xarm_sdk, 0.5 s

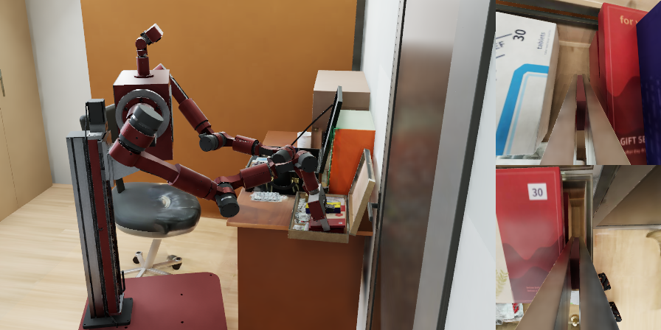R 648 -203 47, 33 -10 -94, -33 -94 -2, 0. L 715 -1 28, 53 -31 -79, -32 -94 15, 0. Camera 129 -1766 887, 13 93 -34, 99 -14 0
right.set_servo_cartesian([648.3, -203.2, 47.1, -178.7, -20.0, -19.9])
right.set_gripper_position(0)
left.set_servo_cartesian([714.8, -1.1, 27.9, 169.3, -36.7, -12.5])
left.set_gripper_position(0)

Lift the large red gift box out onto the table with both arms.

right.set_servo_cartesian([649.7, -197.7, 34.3, -175.6, -19.6, -20.8])
left.set_servo_cartesian([717.5, -1.4, 31.3, 168.8, -37.0, -12.0])
